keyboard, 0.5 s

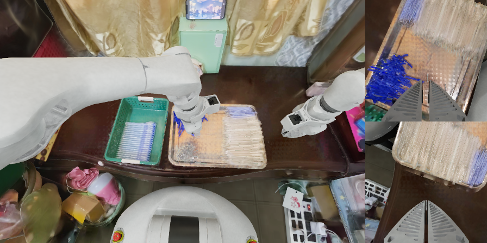R 394 650 281, 2 100 8, -31 -7 95, 4. L 39 663 295, 14 99 6, 32 1 -95, 15. Camera 722, -2 89 46, 100 2 0

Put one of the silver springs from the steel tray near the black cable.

R> d82 f39 w6 i1 x3 L> d4 f5 w1 x1
